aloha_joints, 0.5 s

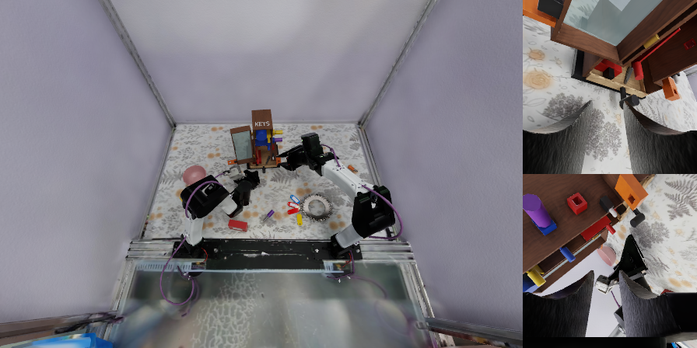R joints 22 90 66 -20 -17 89, 362 -65 182, 52 54 -66, -63 -28 -73, 35. L joints -45 114 32 70 -40 -46, 366 66 55, 99 -8 -14, 2 -80 61, 40. Camera -173 -1 957, 51 2 -86, 1 -100 -2
[-0.791, 1.982, 0.552, 1.227, -0.699, -0.803, 0.45, 0.393, 1.565, 1.145, -0.347, -0.304, 1.557, 0.40]

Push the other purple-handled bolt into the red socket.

[-0.791, 1.979, 0.553, 1.212, -0.708, -0.801, 0.45, 0.459, 1.575, 1.180, -0.544, -0.261, 1.496, 0.41]
